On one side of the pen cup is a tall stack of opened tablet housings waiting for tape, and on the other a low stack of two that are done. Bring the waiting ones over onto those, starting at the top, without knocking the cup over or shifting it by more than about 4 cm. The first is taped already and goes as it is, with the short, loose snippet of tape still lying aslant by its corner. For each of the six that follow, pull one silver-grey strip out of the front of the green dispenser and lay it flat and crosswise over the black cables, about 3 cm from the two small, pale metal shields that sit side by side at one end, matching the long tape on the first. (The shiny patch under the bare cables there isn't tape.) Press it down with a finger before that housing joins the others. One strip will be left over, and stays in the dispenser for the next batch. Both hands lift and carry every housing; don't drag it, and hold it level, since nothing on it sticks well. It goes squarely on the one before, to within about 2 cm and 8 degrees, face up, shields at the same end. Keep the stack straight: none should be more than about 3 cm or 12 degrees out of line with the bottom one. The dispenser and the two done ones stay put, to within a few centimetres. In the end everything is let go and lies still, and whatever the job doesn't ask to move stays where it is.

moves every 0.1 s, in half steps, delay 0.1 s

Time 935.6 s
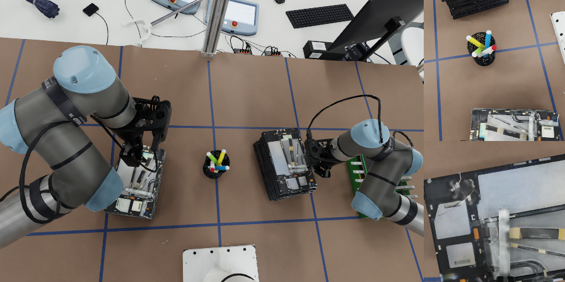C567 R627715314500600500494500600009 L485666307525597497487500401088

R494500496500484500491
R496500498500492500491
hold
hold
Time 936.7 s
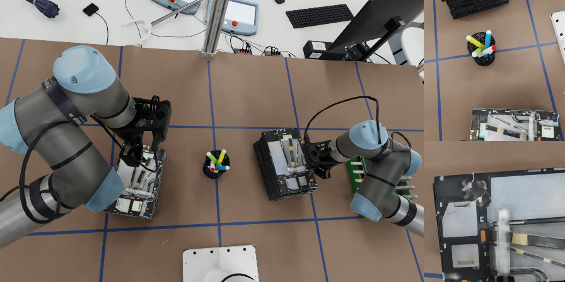C567 R626715313500600500485500599009 L485666307525597497487500401088

R502512500500500500516
R502508500500500500516
R504506500500500500516
R502502500500500500507
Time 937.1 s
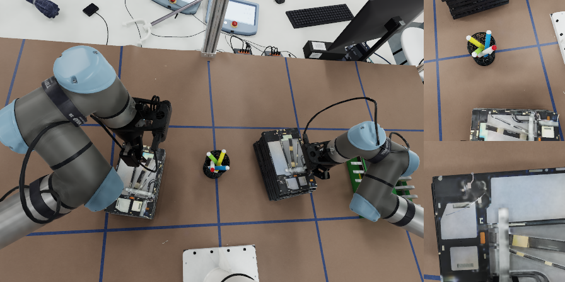C567 R626716313500600500485500599024 L485666307525597497487500401088

R500498500
R492498504
R486498506
R478498510
R474500512
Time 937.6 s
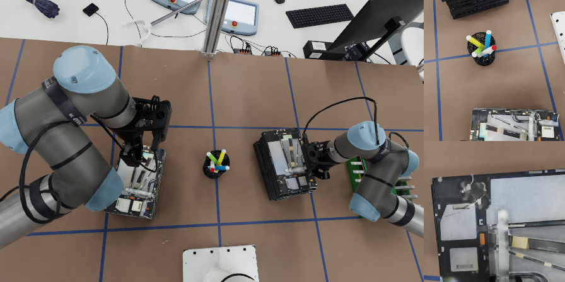C567 R625716314500600500485500599024 L485666307525597497487500401088

R472502512
R470502512
R470502512
R470502512
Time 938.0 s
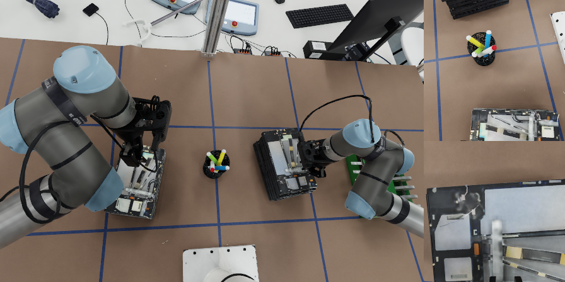C567 R621716315500600500485500599024 L485666307525597497487500401088

R476502510
R484502506
R490502504
R496504502
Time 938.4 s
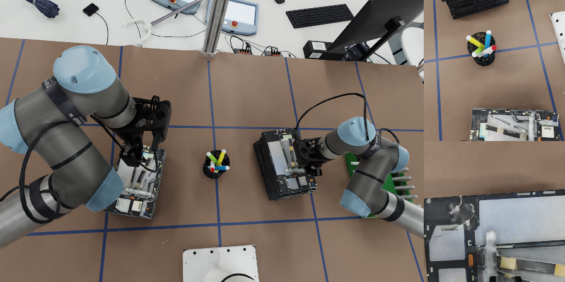C567 R618716316500600500485500599024 L485666307525597497487500401088

R498504502
R500504502
R500504500
hold
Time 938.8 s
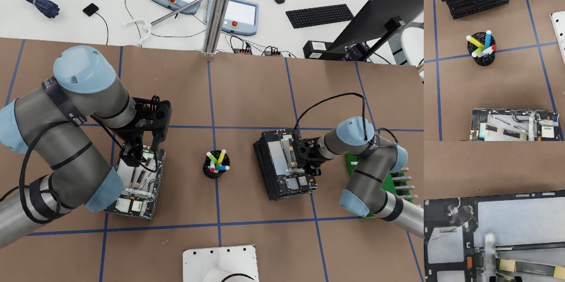C567 R618717316500600500485500599024 L485666307525597497487500401088

R500504500
hold
hold
R500502500
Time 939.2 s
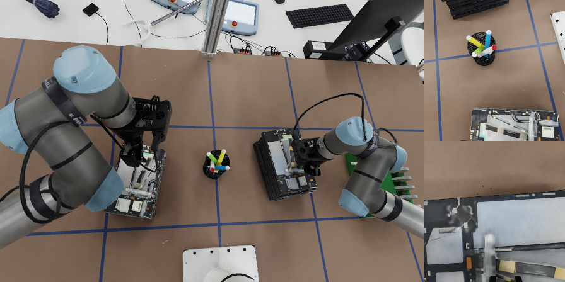C567 R618717316500600500485500599024 L485666307525597497487500401088

R500502500
R500504500
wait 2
R500504500
hold
R500504500
R500500500
hold
R500498500
R502496498
R502494498
R504492498
R504492498
R504492498
R510484504
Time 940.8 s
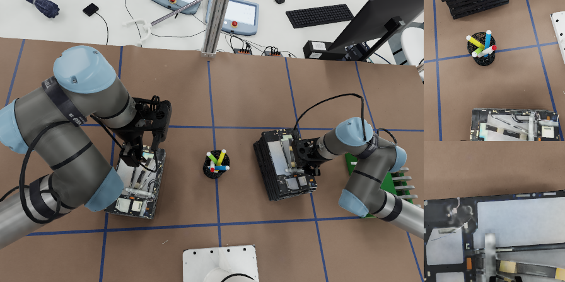C567 R618717316500600500485500599024 L485666307525597497487500401088

R516476508
R544452526498498514500
R570432545496494530500
R591414559494492544500
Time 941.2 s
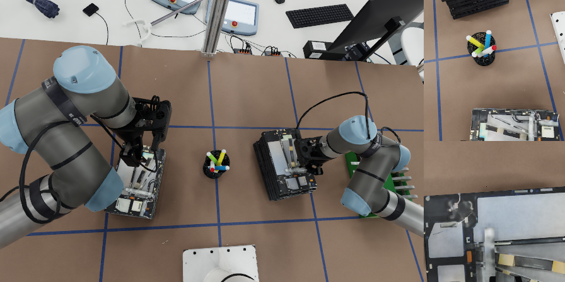C567 R620715317499600500485500599024 L485666307525597497487500401088

R607404569491490554500
R587424555494492542500
R564446539496494530500
R540468520498496518500
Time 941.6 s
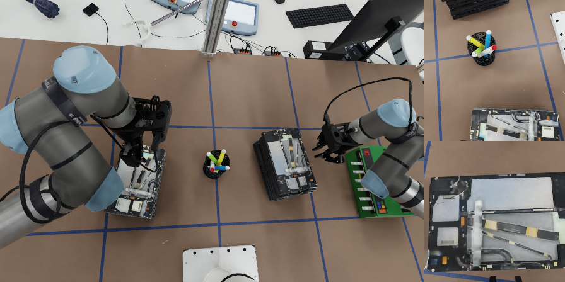C567 R631705324480598496481500598024 L485666307525597497487500401088

R522484510498498508500
R512492506
R506496504
R504498502
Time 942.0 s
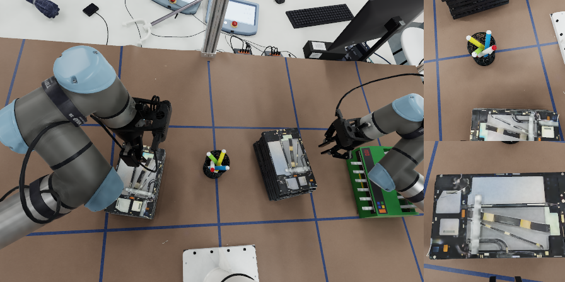C567 R634702326475597495480500598024 L485666307525597497487500401088

hold
hold
hold
hold
hold
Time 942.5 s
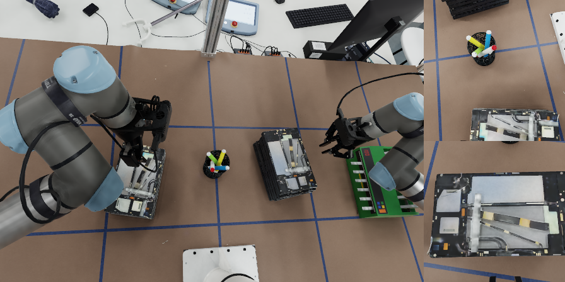C567 R635702327475597495480500598024 L485666307525597497487500401088

hold
hold
R496500498
R496498498
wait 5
L508506506
L530524522498498500500
L568550545498494502500
